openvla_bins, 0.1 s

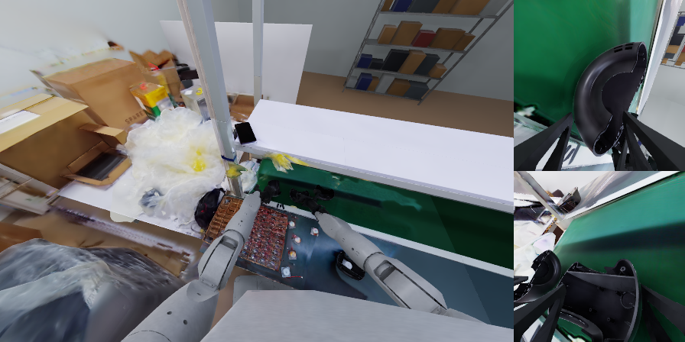R 320 172 1009, -29 -43 85, 86 26 43, 89. L 113 160 1029, 59 -2 81, 40 -86 -31, 63. Base. Camera 959, 0 -60 -80

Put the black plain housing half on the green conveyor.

129 134 123 128 128 127 255 124 125 120 129 128 127 182 128 128 128
